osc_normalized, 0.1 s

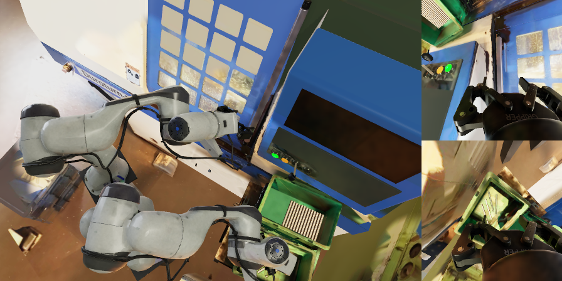R 330 -530 231, 5 -2 -100, 37 93 0, 88. L 525 -124 492, 76 -3 -65, -2 100 -8, 88. Camera 135 -458 1417, 24 34 -91, 82 -58 0

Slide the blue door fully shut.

[0.000, 0.000, 0.000, 0.000, 0.000, 0.000, -1.00, 0.000, 0.000, 0.000, 0.000, 0.000, 0.000, -1.00]
